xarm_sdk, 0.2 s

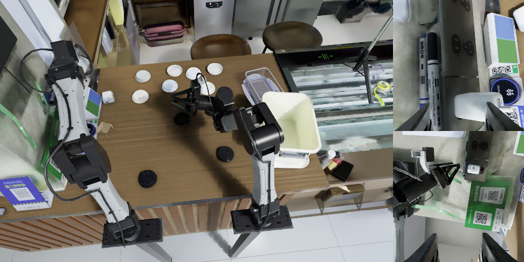R 403 40 230, 17 98 14, 12 12 -99, 37. L 456 409 297, 54 51 -67, -4 -78 -63, 45. Camera -189 -4 902, 55 -3 -83, -9 -100 -3
right.set_servo_cartesian([403.5, 40.5, 230.1, -82.0, -5.8, -10.7])
right.set_gripper_position(325)
left.set_servo_cartesian([455.6, 409.0, 297.3, -136.7, -23.7, -23.4])
left.set_gripper_position(386)

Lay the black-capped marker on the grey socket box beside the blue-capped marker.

right.set_servo_cartesian([403.4, 40.5, 230.4, -81.9, -5.9, -10.7])
right.set_gripper_position(329)
left.set_servo_cartesian([453.2, 408.3, 308.8, -135.4, -24.8, -23.0])
left.set_gripper_position(391)
